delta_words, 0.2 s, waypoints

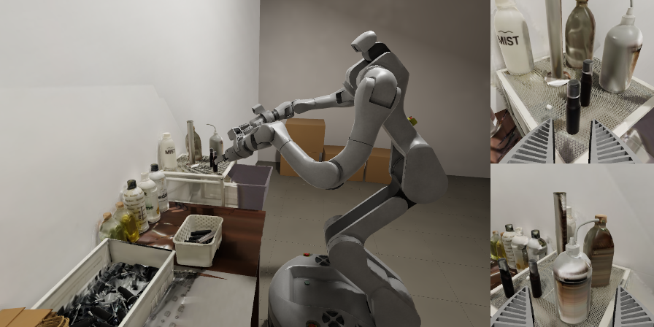R -62 414 1596, -88 34 -33, -35 1 94, 99. L -115 481 1357, -54 53 65, 77 -1 64, 43. Camera 708, 0 34 94, 100 0 0

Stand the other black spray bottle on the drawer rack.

R right 0 tipaway 0 open 1 L right 16 up 20 near 20 tipaway 0 open 1
